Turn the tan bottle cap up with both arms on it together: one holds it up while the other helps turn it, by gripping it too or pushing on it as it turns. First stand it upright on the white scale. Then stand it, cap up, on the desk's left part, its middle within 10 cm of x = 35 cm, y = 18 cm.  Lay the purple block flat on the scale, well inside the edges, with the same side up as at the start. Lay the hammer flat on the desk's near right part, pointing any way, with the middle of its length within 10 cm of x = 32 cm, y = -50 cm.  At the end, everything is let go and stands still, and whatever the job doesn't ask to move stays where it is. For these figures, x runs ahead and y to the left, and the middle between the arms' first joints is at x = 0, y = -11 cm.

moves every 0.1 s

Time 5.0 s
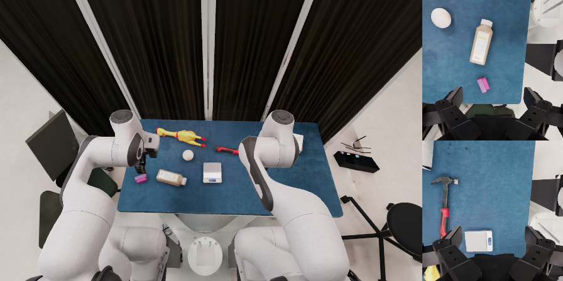C560 R554721353498600501497501400085e556638233 L430723351500600498500498400085e429638234

R495504502500500504490 L502507501
R491507504500500509490 L505514503500502500500
R482514507500499517491 L509528506500504500500
R475521509499498524500 L513541507500505500500
R471528511499498527500 L517550508499507500500
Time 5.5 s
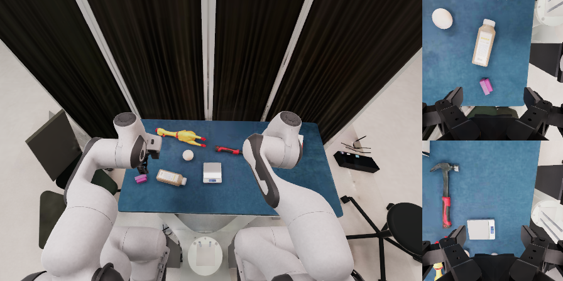C560 R550722354482598503496502400075e558637235 L432728353499600500498500400085e429637237

R469531512498498528500 L519554508499508499500
R468531513498498528500 L519554508499508499500
R467530513498498528500 L519552508499508499500
R468530514498498528500 L519551508499508499500
R469529514499498528500 L519551508498508498500
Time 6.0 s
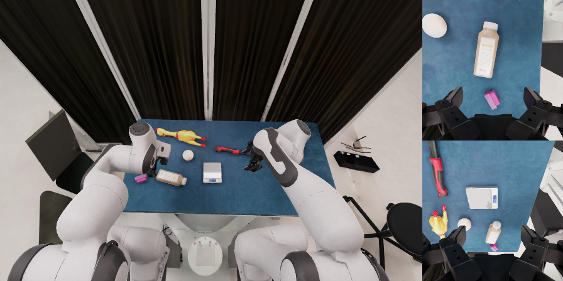C560 R540730358451587503497502400075e564634243 L437744356498600501491500400085e429633247

R470530514499498527500 L519551507498508498500
R471530514499498527500 L518552507498507498500
R471530514499498526500 L517553506499507498500
R471530514498498526500 L517553505499507498500
R472528515498498526500 L515554504499507498500
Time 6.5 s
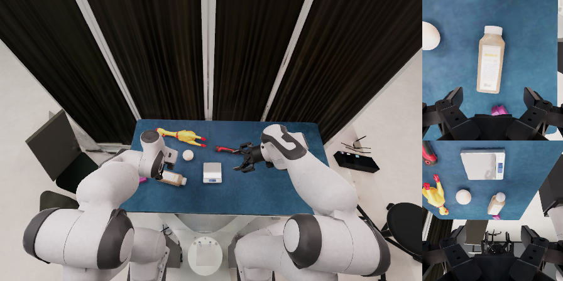C560 R529738362423564503497502400075e568631261 L442761360499600501483501401085e430630265

R473527517498497526500 L513554503498507498500
R474528519498497526500 L511554502498507498500
R475529520498497525500 L510553501498506499500
R483526517499498517500 L508540500499504499500
R484527516499498515500 L507536501499503499500
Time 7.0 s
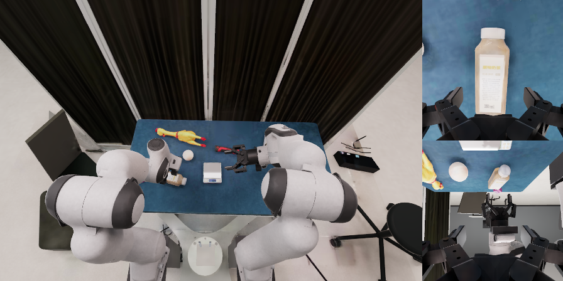C560 R518746366405533501499500400075e559633291 L445780360500600501477501403085e433631286

R484523515500498515500 L505531502
R483518513500499517500 L505528503
R488515510500499512500 L504521503
R490516509500499511500 L504519503
R491513509500499510500 L504516503
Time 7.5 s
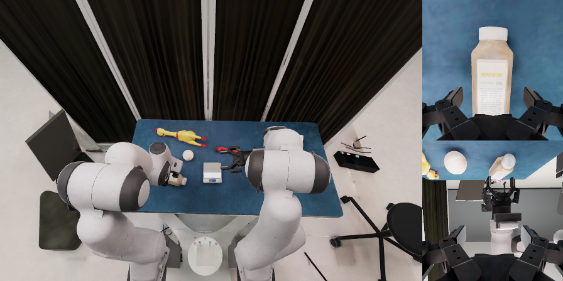C560 R514750369402518500500499400075e552639307 L446787360500600501477501403085e434634295

R491511509501500511500 L504515502
R492511509501500510500 L503514502
R492511508500500510500 L503514502
R495510507500500507500 L502512502
R495509507500500507500 L502512502
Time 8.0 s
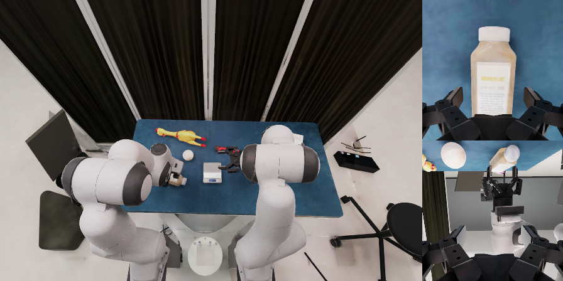C560 R510753370400507499501499400075e550645317 L446791361501600500477501403085e434635299

R494509507501500508500 L502512502
R494507506501500508500 L502511501
R496507505501501506500 L502509501
R498507505500501504500 L502508501
R499505504501501503500 L501506501
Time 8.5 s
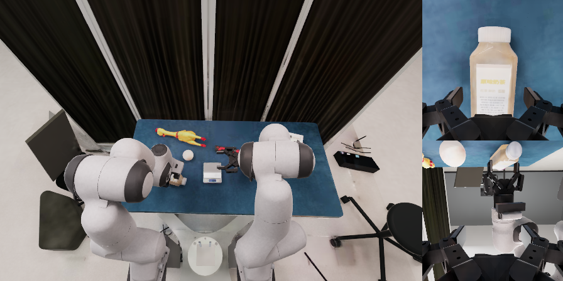C560 R509754371400503499501499400075e549648321 L447792361501600500477501403085e435636301

R499503504 L501505502
R499502504 L501505501
R500503503 L501505501
R500504502 L500504501
R500503501 L500503501
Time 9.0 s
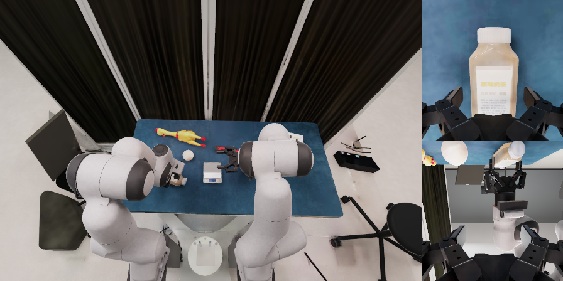C560 R509755372400500500500500400075e549650322 L447794361501600500475500403085e435637303

hold
hold
hold
R500498500
hold
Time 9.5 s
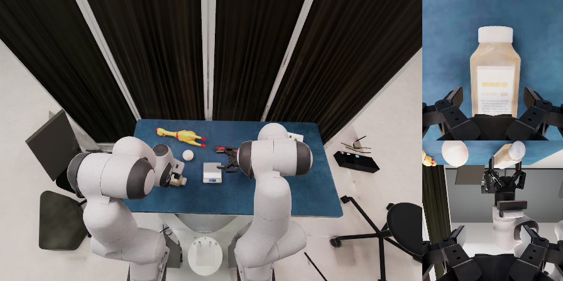C560 R509755372400500500500500400075e548650323 L447794361500600500475500403085e435637303

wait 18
L500500498
L500500498
L500500498
L500500498
L500500498
hold
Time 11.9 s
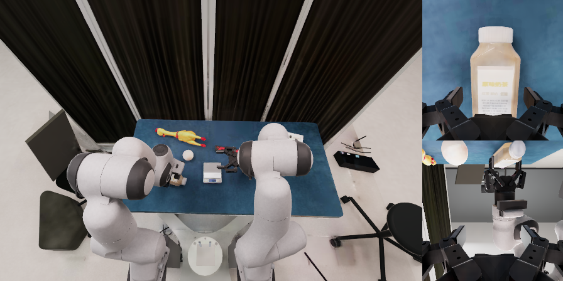C560 R509755372400500500500500400075e549650323 L447794361500600500475500403085e435637303

hold
L500499500500500500460
L500499500500500500460
L500500500500500500460
L500500500500500500460
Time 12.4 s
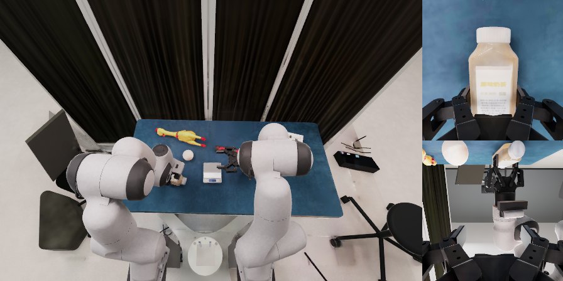C560 R509755372400500500500500400075e549650323 L447794361500600500475500403055e435637303

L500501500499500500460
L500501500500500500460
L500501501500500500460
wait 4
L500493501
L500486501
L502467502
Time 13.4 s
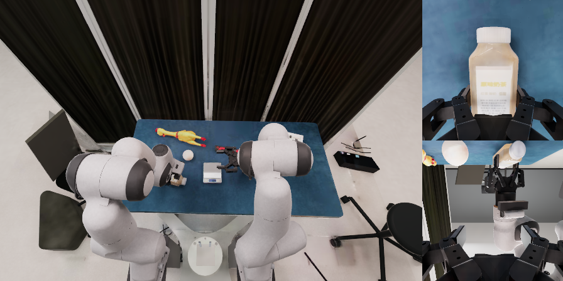C560 R509755372400500500500500400075e549650323 L447793361500600499475499403055e435636301

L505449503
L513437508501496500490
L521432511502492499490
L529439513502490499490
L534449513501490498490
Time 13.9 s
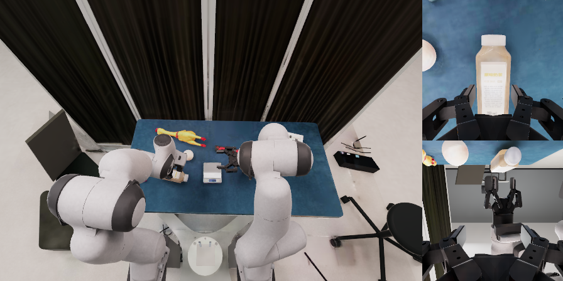C560 R509755372400500500500500400075e549650323 L452773364498600500481500402046e434631284

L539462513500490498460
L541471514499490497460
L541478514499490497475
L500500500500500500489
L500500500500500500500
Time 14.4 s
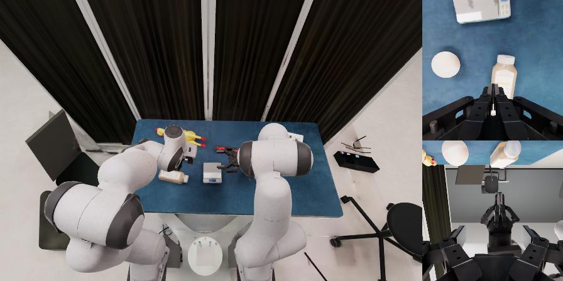C560 R509755372400500500500500400075e549650323 L462764367497600502489502401001e434630277

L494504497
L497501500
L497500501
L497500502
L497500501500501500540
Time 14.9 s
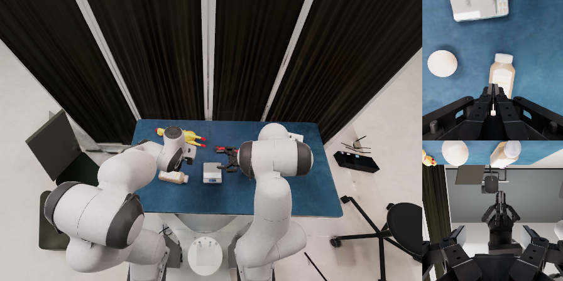C560 R509755372400500500500500400075e549650323 L461764366497600501489501401001e434630277

L497500501500501500540
L497500501500501500540
L498500501500501500540
L499500501500501500540
L500500501500501500540
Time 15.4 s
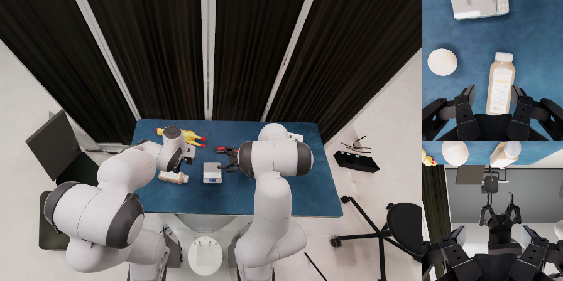C560 R509755372400500500500500400075e549650323 L461764367497600501489501401052e434630277

L500500501500501500533
L501500500501501500521
L501500500501500500509
hold
hold
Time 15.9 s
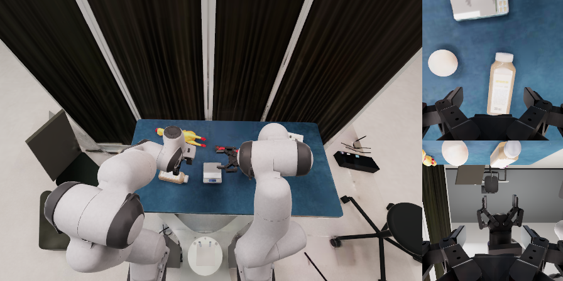C560 R509755372400500500500500400075e549650323 L461764367497600502488501401085e434630277

hold
hold
hold
hold
hold
L495505499500500499500
